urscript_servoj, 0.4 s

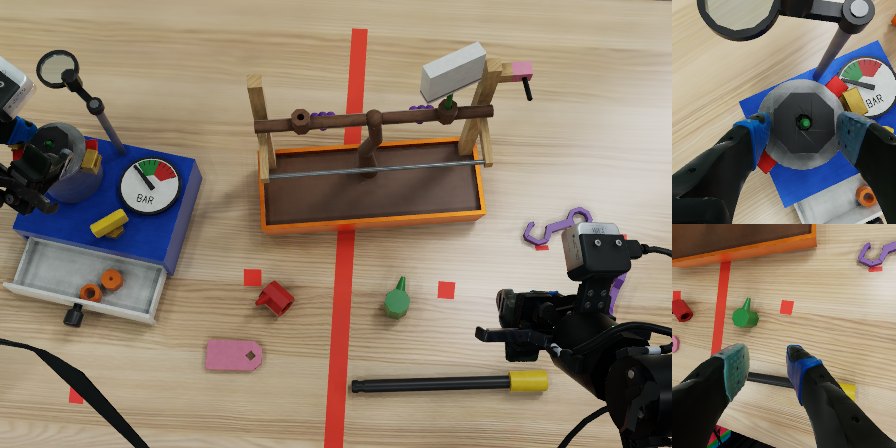R joints -21 36 4 112 54 0 -53, 253 -173 150, 53 36 -77, 14 -93 -34, 22. L joints -44 -55 60 50 -58 -39 20, 388 295 141, 53 -36 -77, -55 -83 0, 44. Camera 54 -15 910, 33 2 -94, 6 -100 0
servoj([-0.3619, 0.6201, 0.0615, 1.9505, 0.9482, 0.0038, -0.9202]) # right
rq_move(194) # right
servoj([-0.7735, -0.9683, 1.0461, 0.8793, -1.0067, -0.6727, 0.3562]) # left
rq_move(136) # left

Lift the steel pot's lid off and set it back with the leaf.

rq_move(195) # right
servoj([-0.7695, -0.9683, 1.0408, 0.8876, -1.0107, -0.6534, 0.3603]) # left
